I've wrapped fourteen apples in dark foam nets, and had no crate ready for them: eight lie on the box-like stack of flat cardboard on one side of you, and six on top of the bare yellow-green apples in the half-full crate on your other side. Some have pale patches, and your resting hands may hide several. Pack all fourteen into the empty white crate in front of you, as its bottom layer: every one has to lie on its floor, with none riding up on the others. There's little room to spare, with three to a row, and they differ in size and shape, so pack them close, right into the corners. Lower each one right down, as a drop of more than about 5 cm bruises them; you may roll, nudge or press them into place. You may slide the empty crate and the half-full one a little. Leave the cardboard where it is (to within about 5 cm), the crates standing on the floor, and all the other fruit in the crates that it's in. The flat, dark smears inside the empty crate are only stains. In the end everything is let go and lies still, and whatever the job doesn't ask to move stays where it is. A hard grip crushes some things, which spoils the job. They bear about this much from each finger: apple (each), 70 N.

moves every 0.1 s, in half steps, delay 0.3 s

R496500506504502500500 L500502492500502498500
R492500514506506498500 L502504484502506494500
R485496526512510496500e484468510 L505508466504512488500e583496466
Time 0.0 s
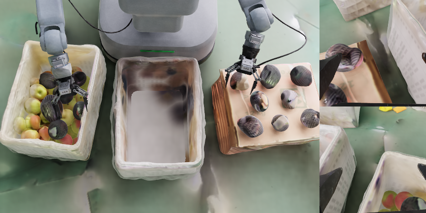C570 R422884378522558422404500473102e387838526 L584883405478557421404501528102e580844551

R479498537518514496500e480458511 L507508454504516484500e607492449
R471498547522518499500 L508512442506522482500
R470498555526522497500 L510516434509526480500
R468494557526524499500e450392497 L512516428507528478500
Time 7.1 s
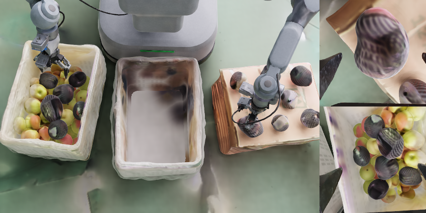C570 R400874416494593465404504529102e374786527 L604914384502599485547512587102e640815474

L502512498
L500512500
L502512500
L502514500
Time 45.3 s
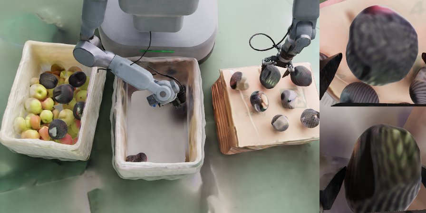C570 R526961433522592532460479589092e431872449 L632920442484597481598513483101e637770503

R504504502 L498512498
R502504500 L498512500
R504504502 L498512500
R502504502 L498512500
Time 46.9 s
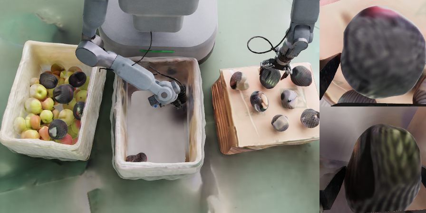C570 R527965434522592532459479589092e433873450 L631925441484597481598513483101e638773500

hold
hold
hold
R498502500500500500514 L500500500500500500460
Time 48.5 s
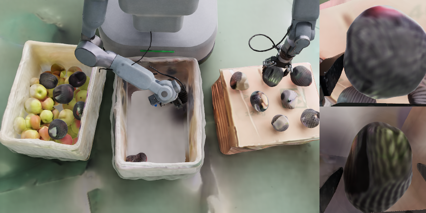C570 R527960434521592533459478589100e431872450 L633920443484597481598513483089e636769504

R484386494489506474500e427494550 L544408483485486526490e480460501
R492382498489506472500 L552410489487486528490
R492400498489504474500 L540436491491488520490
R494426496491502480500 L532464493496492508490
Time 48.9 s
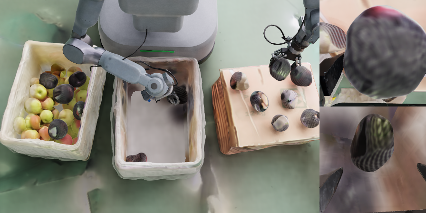C570 R524939431532590529460486590100e420869451 L635900441472592473596526487089e631760510

R494446500494502486500 L510478494496496506490
R496456498496502490500e489504532 L506480492496498506490
R496464498496502492500e495506532 L504482496498498506490
R500478500498502494500 L504488496
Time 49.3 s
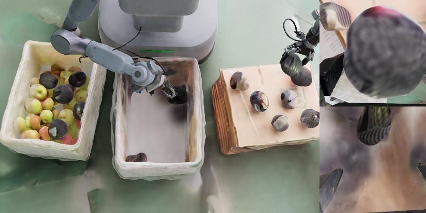C570 R522922431546586522461498592100e410868459 L642890440463587467593536492089e629757511

R498482500498502496500 L500492496
R496484498498502496500 L498496496
R498482498 L496496496
R498484500498500496500 L496496496
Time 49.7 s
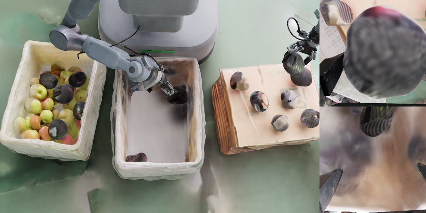C570 R522916431551584520462501592100e408868463 L643888439462586465592538493089e629757511

R496484500 L496496496
R496486498500502496500 L496496498
R498486498e502504516
R496490498498500498500e502506516
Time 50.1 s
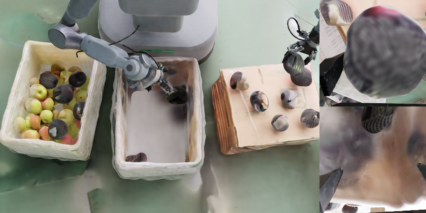C570 R521913431553583519462503592100e407868465 L643887439461585465592539493089e629757511

R502492500
R502496500
hold
hold
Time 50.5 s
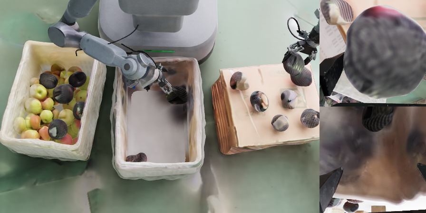C570 R521912431554582518463504593100e407868467 L643887439461585465592539493089e629757511

R500494486496500498500 L488502494498498500490
R501492474492498498500 L476504489496494500490
R499490448482496496500 L453508481492488502490
R498488428476494495500 L435510476490484504490
R494490440482496498500 L440508482492490504490
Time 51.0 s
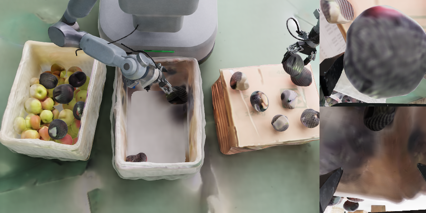C570 R521911429555582517462506592100e407868466 L642887438462585463592539494089e629757512

R491492446482496498500 L440508482492490504490e494492502
R492492442480494497500 L439508476490486504490e496492500
R492490436478492499500 L423512478490486506490
R493492452484496500500 L444510486494490506490
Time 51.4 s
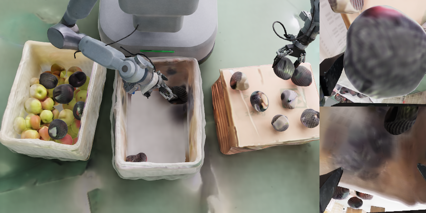C570 R521908418557582508459520589100e407867463 L632888433465582454592539500089e627756515

R491494466486492500500 L444506482492490506490
R487496470484488502500 L443508474490486504490
R485494466480486503500 L423510474490486508490
R489496478486490502500 L442508482492492506490e508506486
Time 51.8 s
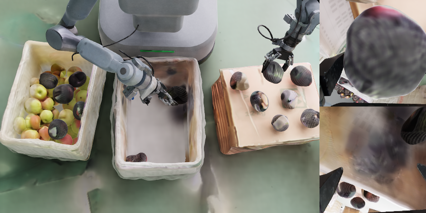C570 R521906409558581501455532583100e406866460 L621890428467577446591542506089e626756516

R488496488488488502500 L443506480496492508490e511506480
R484496492488484504500 L441506476500488510490
R482494492484482506500 L423504468498488514490
R488496494490488504500 L447502479498492508490
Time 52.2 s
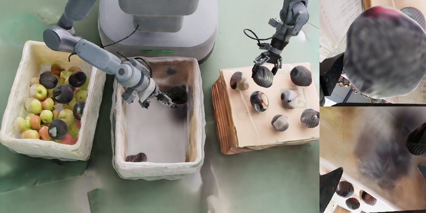C570 R519905404558582497447540575100e404864458 L610891423470572438588546511089e628758516

R488496498490486504500e480478483 L449500477502492510490
R486496496488482504500e476474481 L445498468506488514490
R482496494486480506500 L425494460508490518490
R488496496490486504500 L447494473506494512490e515514476
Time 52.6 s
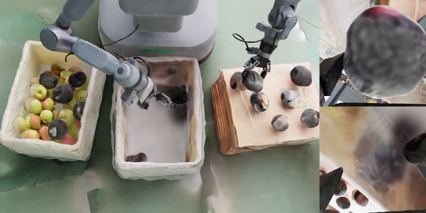C570 R516904403556583496439545565100e401861456 L599892418470570435584552518089e630761513

R488496496490486504500 L449492471506494512490e515514474
R484496496488482504500 L445498468512490514490
R482494494486480504500 L429494460512492516490
R486496494490488504500 L449492471506494512490
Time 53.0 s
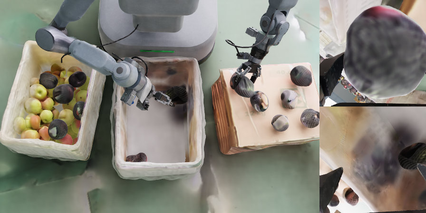C570 R513903402554584496430548552100e398857453 L589891411469571437576559528089e633766510

R488496496490486504500e482476486 L451490471506494512490
R486496496486482504500e478472485 L445494466512490514490
R482494494486480506500 L429490456512490516490
R488496498490486504500 L449492469506494512490
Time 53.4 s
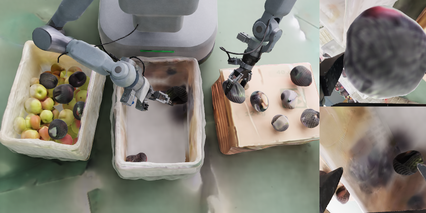C570 R511903401553584495424550541100e396855452 L579890406466572439568563537089e636771506

R488496496490486504500 L451490469506494510490
R484496496488482504500 L447494467512490512490
R484494494486480506500 L429488458512490516490
R486496496490486504500 L453492469508494512490
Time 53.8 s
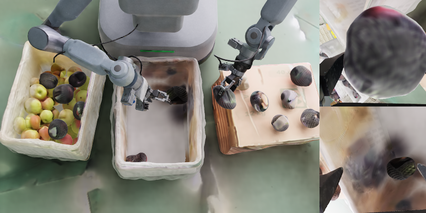C570 R509902400552585494418551527100e393851450 L568889399463573442559566546089e640779500

R488494498492486504500e484474486 L455492469506494510490
R484496494490482506500e480468483 L453496463512488512490
R482494492486480506500 L435492456512488516490
R486496496490486504500 L457492467508492510490
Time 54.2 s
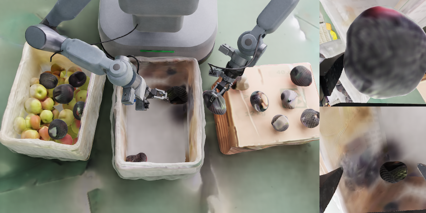C570 R507901399550586494415551513100e391848449 L557888393460574445549568555089e642788491

R486496498492486504500 L459494469508492508490
R486494496490482504500e484468486 L451494463512488510490
R484494494488480506500e480460483 L435492456514488514490
R486498494490486504500 L457494467508492510490
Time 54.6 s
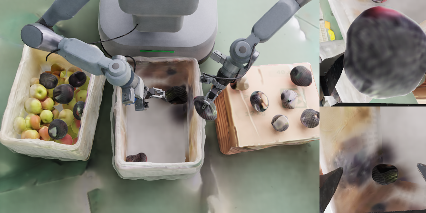C570 R504900398549587493413549498100e388844447 L547887387457574448538567564089e642797480

R488496496490484504500 L459494465508492510490e487546458
R482496496490480506500 L451496463512488512490e481556447
R484494494488480506500e482454484 L435492456514488514490
R488496496492488504500e480450481 L461498471510492508490
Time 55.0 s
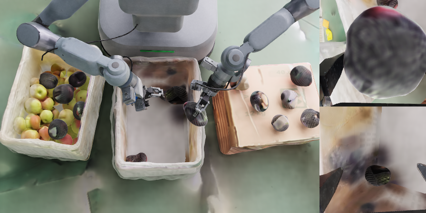C570 R502899397547588492413546484100e386838445 L537886380455575451527563572089e641805469

R482496496490482506500 L463508465510490506490
R480494493486474506500 L457522459514484504490
R482494494488480506500 L457518463510488504490
R476496493488480508500 L479536469508490498490
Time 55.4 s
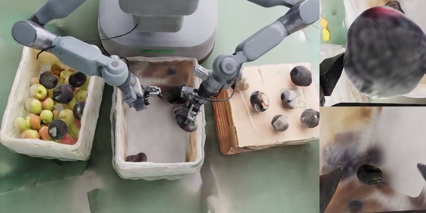C570 R499898397546589492414541469100e383831442 L527886374453575454516559579089e636815458

R480494497486474508500e489396466 L493558470508488492490
R476494493488478508500 L493558478508490490490
R478494493490482506500 L502562484506490488490
R480496493490480506500 L508570484504490486490e469540477
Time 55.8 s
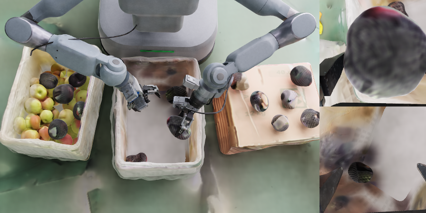C570 R497897396544589491420535452100e380818438 L521891367456578456508553585089e630822448

R480496493488480508500e504426482 L510576484504490484490e465546479
R484498496492486506500 L506556492504494490490
R486496500494484506500 L506552488504492490490
R482496498492480506500e504450492 L510564486504490486490
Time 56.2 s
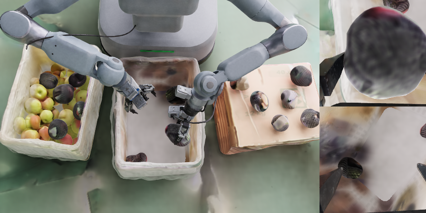C570 R493896394542590490427527438100e379804434 L521904363467583456506549587089e623830442

R478494495490478506500 L506578490506486484490e408650560
R482496498494486506500 L504560498506488492490e435592540
R474498503496486506500e502458502 L508560494504490492490
R464498507494482508500e500446506 L514564484502490486490
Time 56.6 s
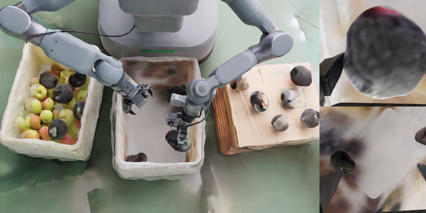C570 R490895394540591490435520427100e380794432 L523915360477587456508547588089e614846445

R456498507494480508500 L508578490504488486490e432558516
R470498507496486506500 L504558496504492490490e445546519
R458500511498488506500e496462514 L506558496504492490490
R445500519498482508500e493452522 L510564488502490486490
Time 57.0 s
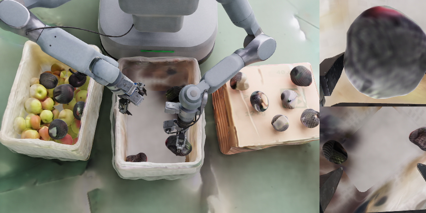C570 R485894395537593491444514418100e380785432 L525927357487589456505545589089e602860450

R433502518498480512500 L510578488502488484490e432538508
R456500513500486508500 L506558496504492490490
R454500517500486506500 L508552498504494492490
R437502518500480508500e495458528 L512552490502492488490e444526510
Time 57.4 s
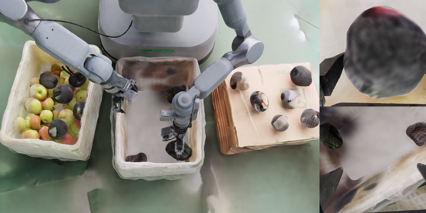C570 R475895397533594493454509412100e379778436 L526939355498590456503544590089e592867451

R427502524500478510500e497448530 L506558490500492486490e428530514
R454500511500488508500 L500542502504494494490
R456500515500488506500 L506528502502496496490
R441500520500480508500e501460522 L506518496500496496490e464514515
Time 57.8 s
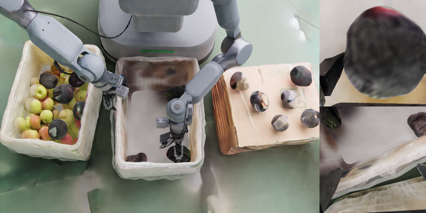C570 R464895401528596497466507406100e377773441 L528949352507590457502543590089e582872453

R429502524502478508500e507450524 L500520496500498496490e453518519
R456500515502488506500 L498518504
R454500513502488506500 L502510504
R440500516500480508500e510462516
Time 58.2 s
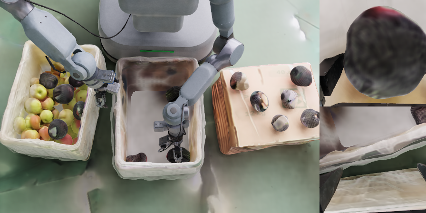C570 R452895405522598500481505402100e377765446 L528955352511590458500542591089e574875455

R427502520502478508500e511456520 Le476510515
R454500513502488506500 Le471510519
R454500511502488506500 L496504506
R439500518502480506500
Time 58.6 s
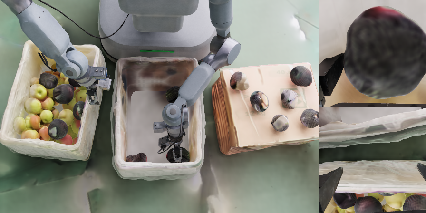C570 R443896408518598503492505400100e378759448 L529956352512590458500542591089e571876456

R425502522502478508500
R456502511502488504500
R458502513502488504500 Le478508513
R441502518502480506500 Le478508513
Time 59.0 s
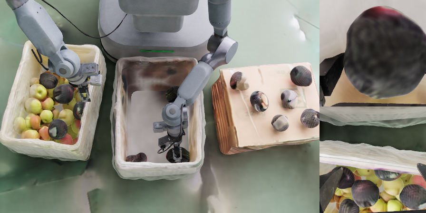C570 R432896412513599507505506400100e379755451 L529956352512590459500542591089e569877458

R425502524504478508500 L500502504
R425506520504474508500e485506528
R427512520504472506500e479518525
R452514515504480502500
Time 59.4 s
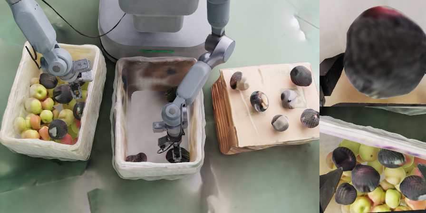C570 R421896416508599509518508402100e379753455 L528956352512590459500542591089e567878460

R458526511504476504500
R456540511502466504500e486530494
R460552511502464502500e480544491 Le486504506
R474560507502464500500 Le486504506
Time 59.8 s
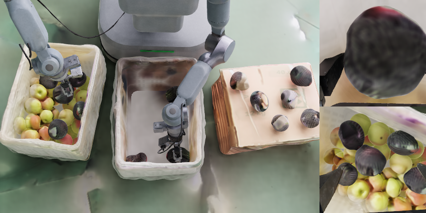C570 R407900419501599513538512408100e377755457 L529956352512590459500542591089e566878460

R478558503500466502500
R480548505502472502500e490538482
R484538504502478500500e488536494
R494522500500488500500
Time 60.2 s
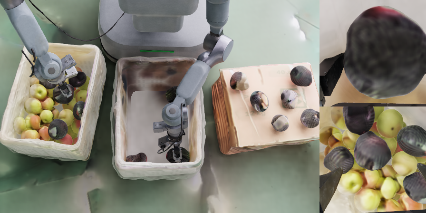C570 R401909420496599513559513420100e375761454 L529956352512590459500542591089e565879461

R494518502500490500500
R494518500500488500500e492520500
R492520502502488500500e492524502
R494516502502492500500
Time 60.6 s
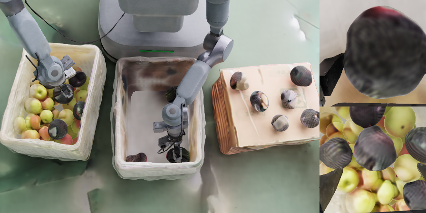C570 R398916421493599512569514429100e374766452 L529956352512590459500542591089e565879461

R494512502500494500500
R496510500500496500500
R496510500502494500500
R494510500502494500500e496514502
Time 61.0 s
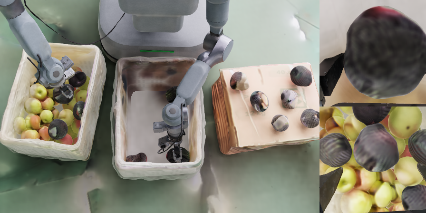C570 R397919421492599513575515435100e373769451 L529956352512590459500542591089e565879461

R494510498500494500500e494514506
R498508500
hold
hold
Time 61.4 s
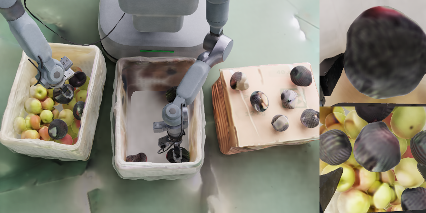C570 R396921421491599513577515438100e373770450 L529956352512590459500542591089e565879461

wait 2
R500504500500496500500 L500502500
R500508502500494500500 L500504500
R500510504500492500500 L500504500
R498510502500492498500 L500506500
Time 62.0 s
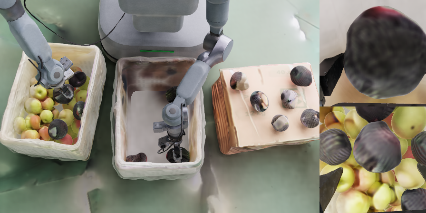C570 R396922421491599513578515439100e373771450 L529956352512590459500542591089e565879461

R500510502502492498500 L500506500
R498508502 L500504500
R498508502500494500500 L502504500
R498510502500492500500 L502506500
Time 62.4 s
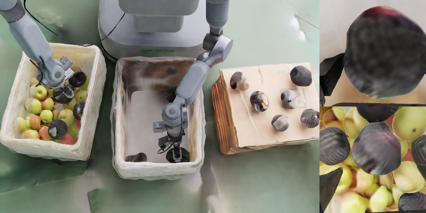C570 R396924422491599512581514444100e373772449 L529957352512590459500542591089e565879461

R500512504502492500500 L502508502
R500508502502494500500 L500506502
R498506500500494500500 L500504502
R498508500500492500500 L500504500
